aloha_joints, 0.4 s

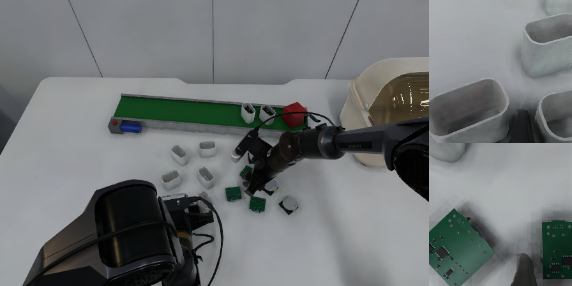R joints 30 119 -63 17 19 -40, 344 -73 21, 19 29 -94, 82 -58 -1, 52. L joints -70 129 -35 -81 -59 1, 262 128 22, 83 18 -53, 20 -98 -2, 55. Camera -13 33 677, 58 0 -82, -1 -100 0
[-1.220, 2.252, -0.604, -1.414, -1.034, 0.017, 0.55, 0.525, 2.074, -1.091, 0.290, 0.334, -0.695, 0.52]

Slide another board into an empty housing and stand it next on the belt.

[-1.219, 2.263, -0.605, -1.409, -1.021, 0.027, 0.54, 0.520, 2.077, -1.086, 0.336, 0.326, -0.743, 0.45]
